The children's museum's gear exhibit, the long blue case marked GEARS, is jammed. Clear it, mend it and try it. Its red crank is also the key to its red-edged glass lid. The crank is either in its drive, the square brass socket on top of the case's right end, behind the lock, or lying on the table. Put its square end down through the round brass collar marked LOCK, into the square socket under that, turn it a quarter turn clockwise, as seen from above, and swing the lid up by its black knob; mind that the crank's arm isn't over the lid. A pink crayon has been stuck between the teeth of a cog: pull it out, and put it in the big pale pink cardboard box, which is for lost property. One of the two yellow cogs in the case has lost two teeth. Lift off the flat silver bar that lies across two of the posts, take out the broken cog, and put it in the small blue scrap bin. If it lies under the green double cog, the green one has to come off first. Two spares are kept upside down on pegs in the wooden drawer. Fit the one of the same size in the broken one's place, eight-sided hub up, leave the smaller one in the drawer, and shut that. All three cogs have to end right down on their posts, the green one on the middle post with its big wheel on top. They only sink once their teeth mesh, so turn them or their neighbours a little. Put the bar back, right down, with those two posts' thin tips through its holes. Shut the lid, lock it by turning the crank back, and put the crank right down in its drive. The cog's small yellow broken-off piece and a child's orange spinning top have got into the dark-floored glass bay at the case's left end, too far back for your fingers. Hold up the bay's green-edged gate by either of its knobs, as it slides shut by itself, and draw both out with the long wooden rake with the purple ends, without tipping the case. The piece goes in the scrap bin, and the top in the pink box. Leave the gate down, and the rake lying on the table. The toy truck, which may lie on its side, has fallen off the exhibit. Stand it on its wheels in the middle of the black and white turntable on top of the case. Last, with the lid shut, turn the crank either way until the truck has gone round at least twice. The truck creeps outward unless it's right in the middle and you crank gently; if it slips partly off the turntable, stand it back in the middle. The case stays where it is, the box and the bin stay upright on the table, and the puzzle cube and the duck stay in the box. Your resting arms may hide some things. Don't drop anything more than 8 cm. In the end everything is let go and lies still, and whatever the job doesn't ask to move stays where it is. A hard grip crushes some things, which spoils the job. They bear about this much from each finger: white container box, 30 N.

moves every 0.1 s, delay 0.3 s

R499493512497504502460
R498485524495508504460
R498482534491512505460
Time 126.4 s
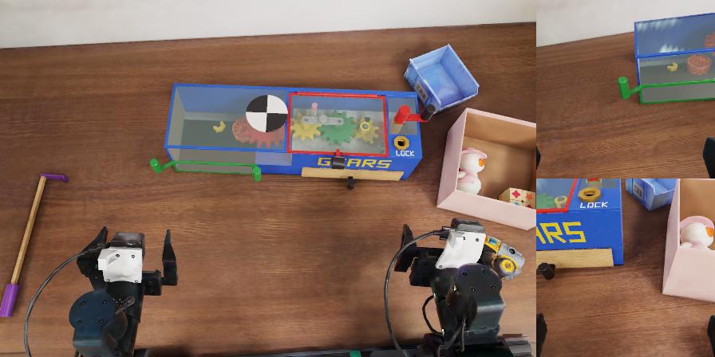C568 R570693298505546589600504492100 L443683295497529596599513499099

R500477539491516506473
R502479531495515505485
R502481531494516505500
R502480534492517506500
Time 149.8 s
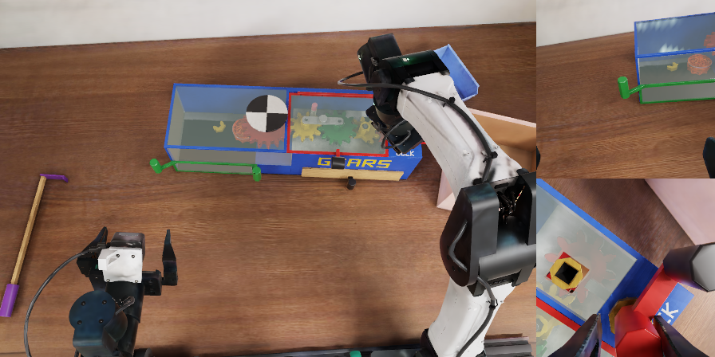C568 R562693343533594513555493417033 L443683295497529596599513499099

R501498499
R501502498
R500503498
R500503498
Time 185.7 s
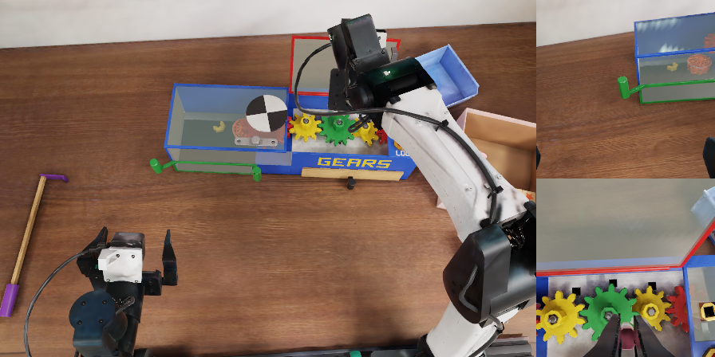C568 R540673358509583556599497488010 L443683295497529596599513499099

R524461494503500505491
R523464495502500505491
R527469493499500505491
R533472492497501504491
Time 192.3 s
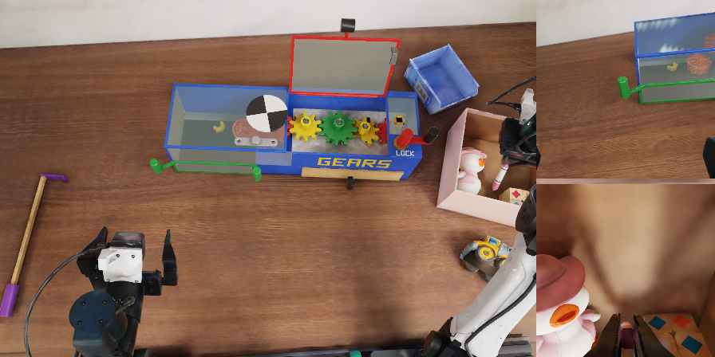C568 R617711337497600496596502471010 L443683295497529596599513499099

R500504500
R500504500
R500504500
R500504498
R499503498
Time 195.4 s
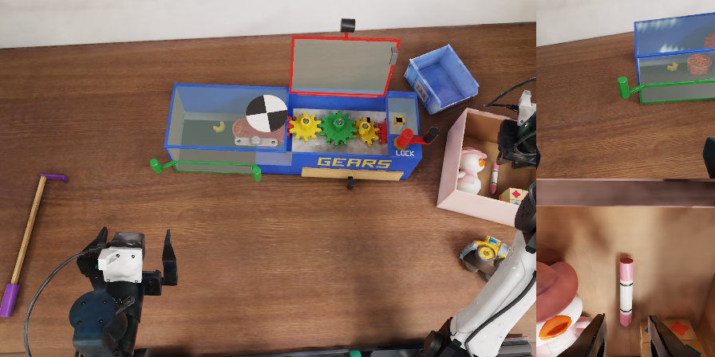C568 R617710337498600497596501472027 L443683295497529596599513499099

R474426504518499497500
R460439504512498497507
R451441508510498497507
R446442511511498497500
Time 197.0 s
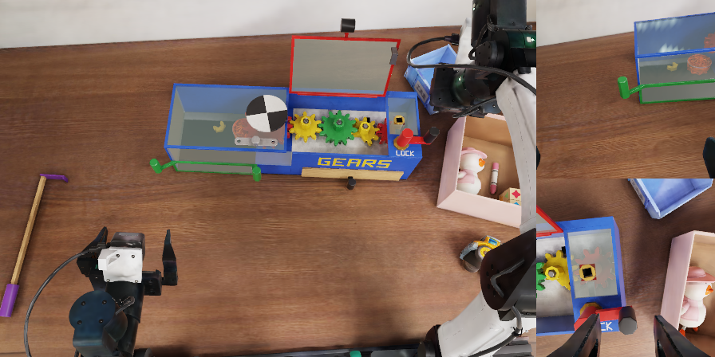C568 R573669349502594535599503485034 L443683295497529596599513499099

R471495505505502499500
R475505504503503499500
R476514505503503498500
R470524505502501498500
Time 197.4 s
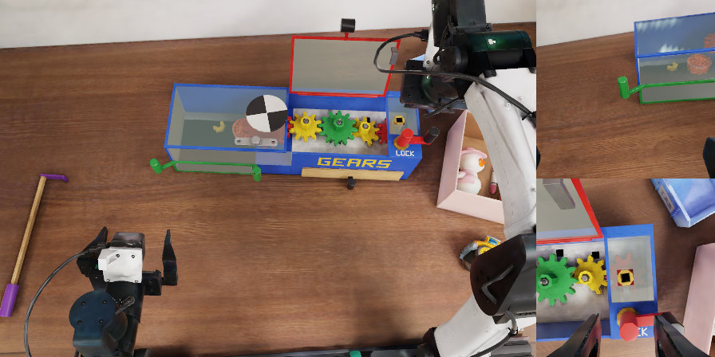C568 R561668351501592539599504488034 L443683295497529596599513499099

R478526499
R481529500499502498500
R481531502501502498500
R477534502502501498500
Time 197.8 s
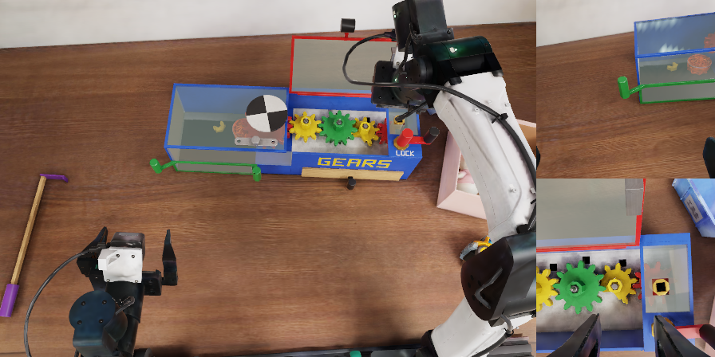C568 R549672353501590543600503491034 L443683295497529596599513499099

R482532498
R486527498500502497500
R489522499501502497500
R489520499502501498500
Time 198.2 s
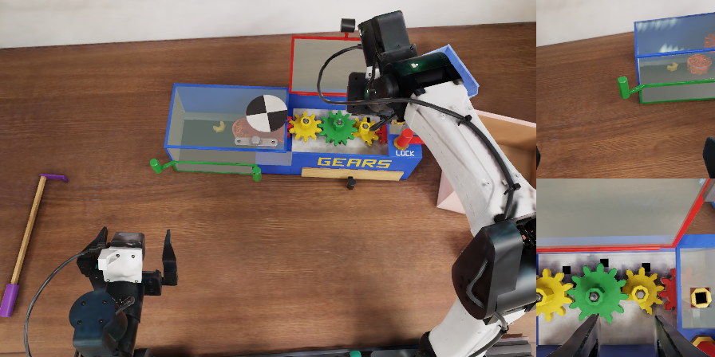C568 R542680355500589545600503493034 L443683295497529596599513499099

R492519498
R494517498500501498500
R495515498
R496514497500501498500
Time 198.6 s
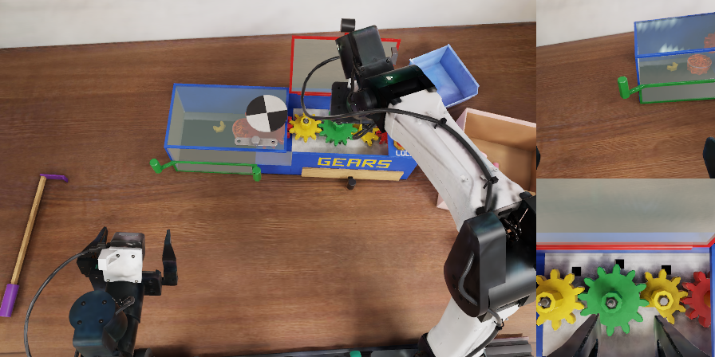C568 R537685356500588547600503495034 L443683295497529596599513499099

R497513497
R497513497500501498500
R496513498
R498512497
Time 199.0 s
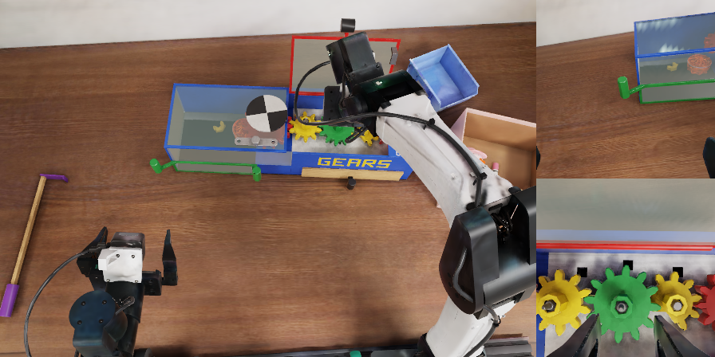C568 R534688356500588548600502496034 L443683295497529596599513499099

R500510496
R502508496
R502506497
R502506497
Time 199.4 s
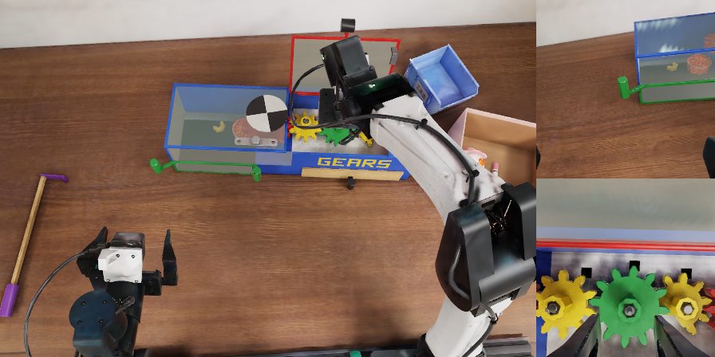C568 R533690357500588548600502497034 L443683295497529596599513499099

R502506497
R502505497
R501503498
hold
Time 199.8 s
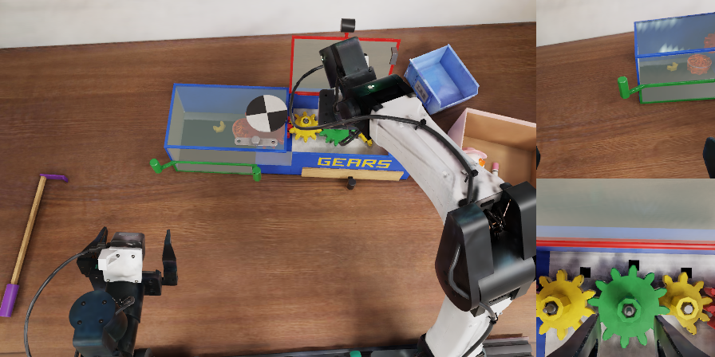C568 R533691356501588548600501496034 L443683295497529596599513499099

hold
hold
hold
R500505502501503500500
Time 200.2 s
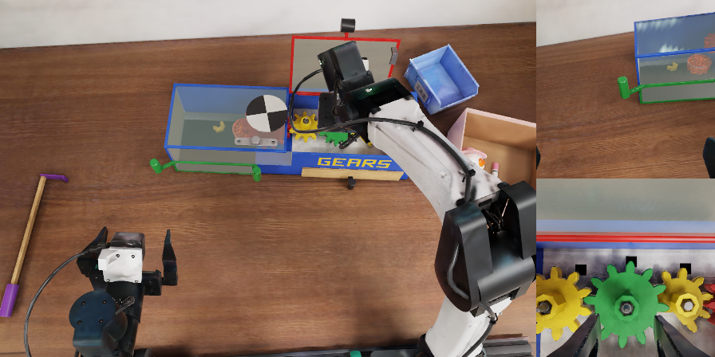C568 R533692356502588548600500495034 L443683295497529596599513499099

R501511504501506500500
R501518504500508499500
R502522503499508499500
R502519501498506499500
R502515500499504500500
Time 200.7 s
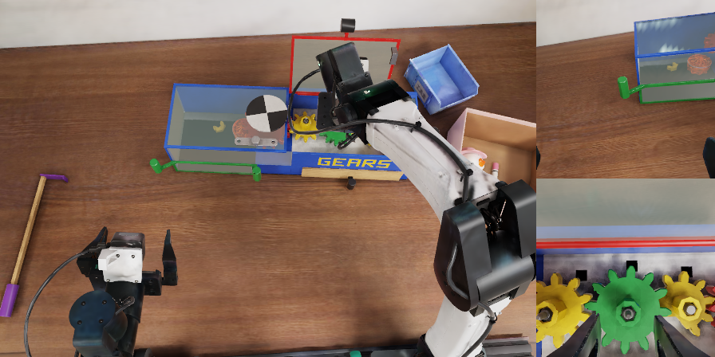C568 R533694357504587549600501491034 L443683295497529596599513499099

R501512501
R501512500
R501510499
R501511499
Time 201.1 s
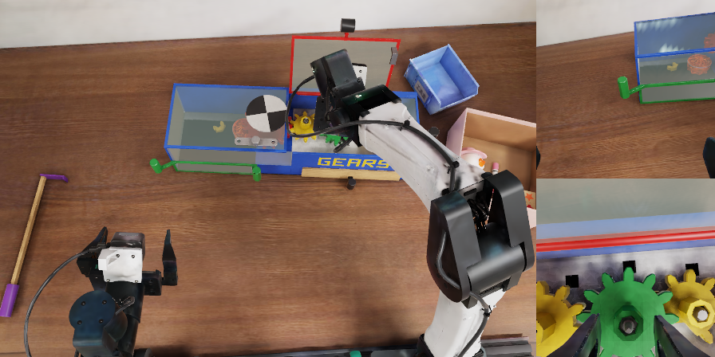C568 R533699358506587549599501486034 L443683295497529596599513499099

R501511500
R501513499
R501513499
R501509499
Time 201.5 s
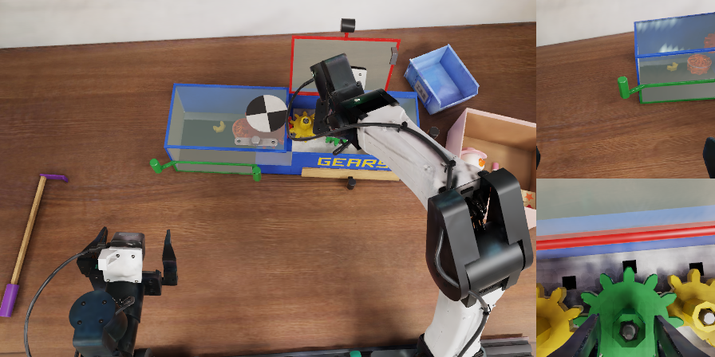C568 R533701358506587549599501485034 L443683295497529596599513499099

R501506499
R501504500
R501503500
R501503500
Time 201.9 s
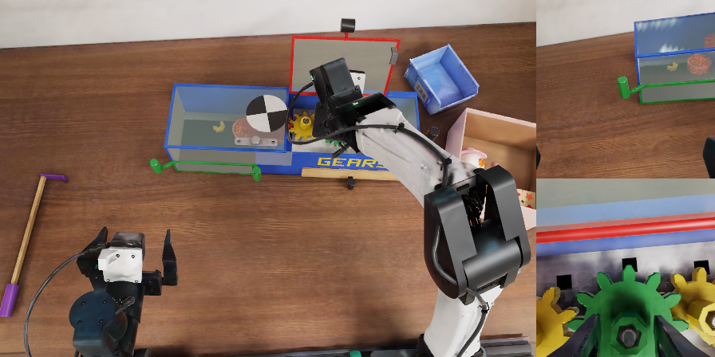C568 R533703357507587549599501485034 L443683295497529596599513499099

R501503500
R501503500
R501502500
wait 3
R501500500500500499475
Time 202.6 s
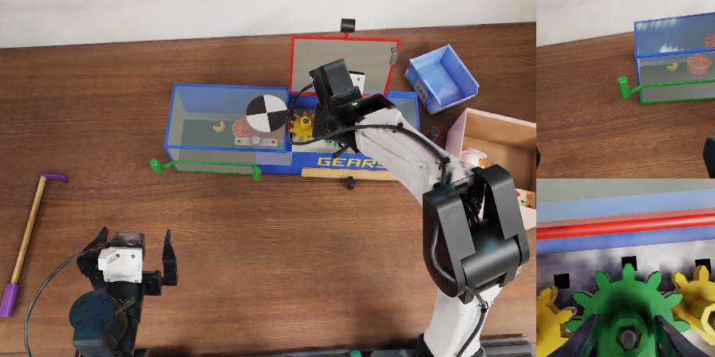C568 R533704357507587548599500485034 L443683295497529596599513499099

R501500500500500499475
R500500500500500500489
R500500500500500500490
R500500500500500500490
R500500500500500500490
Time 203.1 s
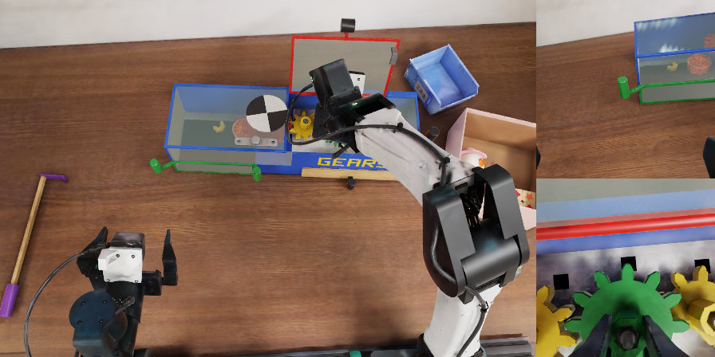C568 R533704357507587548599500485020 L443683295497529596599513499099

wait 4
R499480503502500501490
R498460506505500502490
R498450507506500502490
R498446505506500502490
R498443504507500503490
R498440504508500503490
R499433502508500503490
R499428500508500503490
